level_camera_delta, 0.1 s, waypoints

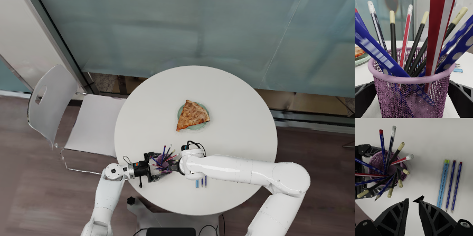R 1 1105 324, -15 96 23, 98 12 15, 18. L -90 1244 374, 96 16 23, 23 0 -97, 86. Camera 1296, -2 89 46, 100 2 0

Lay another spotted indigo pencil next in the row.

R500498502500501500501 L499499500499500500459
